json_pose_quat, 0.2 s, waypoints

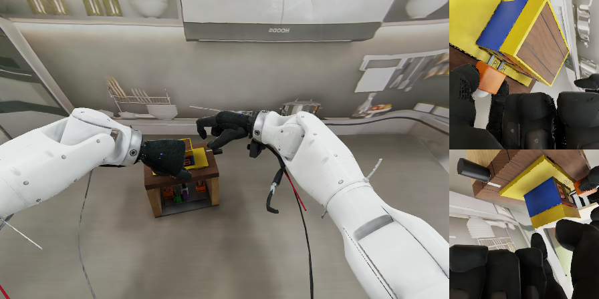R 601 50 240, -37 74 -56, -87 -48 -5, 19, tips -17 -134 176, -17 -166 176, -15 -132 119, 0 -126 108, 13 -127 98. L 538 130 182, 23 10 -97, 31 -95 -2, 24, tips -10 139 188, -9 172 182, -9 142 118, 2 139 106, 16 129 87. Camera 96 -6 694, 72 1 -69, 3 -100 1
{"right": {"position": [0.601, 0.050, 0.240], "rotation": [0.257, -0.768, 0.438, 0.390], "gripper": 0.019, "thumb": [-0.017, -0.134, 0.176], "index": [-0.017, -0.166, 0.176], "middle": [-0.015, -0.132, 0.119], "ring": [0.000, -0.126, 0.108], "little": [0.013, -0.127, 0.098]}, "left": {"position": [0.538, 0.130, 0.182], "rotation": [0.031, -0.980, -0.155, -0.123], "gripper": 0.024, "thumb": [-0.010, 0.139, 0.188], "index": [-0.009, 0.172, 0.182], "middle": [-0.009, 0.142, 0.118], "ring": [0.002, 0.139, 0.106], "little": [0.016, 0.129, 0.087]}}

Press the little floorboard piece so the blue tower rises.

{"right": {"rotation": [0.258, -0.767, 0.438, 0.390]}, "left": {"position": [0.541, 0.131, 0.182], "gripper": 0.016, "thumb": [-0.010, 0.139, 0.187], "index": [-0.010, 0.172, 0.183]}}
